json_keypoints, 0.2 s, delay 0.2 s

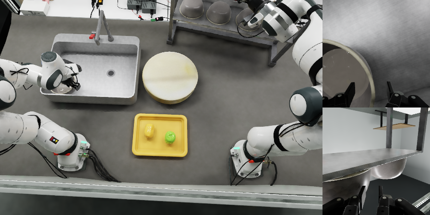R 707 -342 559, 80 59 8, -60 80 -1, 26. L 357 578 76, 3 8 -100, -34 -94 -8, 59. Camera -190 7 1220, 35 0 -94, 4 -100 1
{"right": {"points": [610.6, -413.8, 549.2, 720.4, -361.1, 559.1, 692.8, -323.8, 558.8]}, "left": {"points": [353.4, 569.2, 196.0, 343.6, 541.6, 73.2, 370.5, 615.1, 79.6]}}

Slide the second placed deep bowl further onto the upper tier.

{"right": {"points": [620.9, -416.9, 550.5, 731.3, -365.1, 558.5, 704.0, -327.6, 558.7]}, "left": {"points": [354.9, 568.7, 195.6, 344.8, 541.4, 72.8, 371.3, 614.5, 79.2]}}
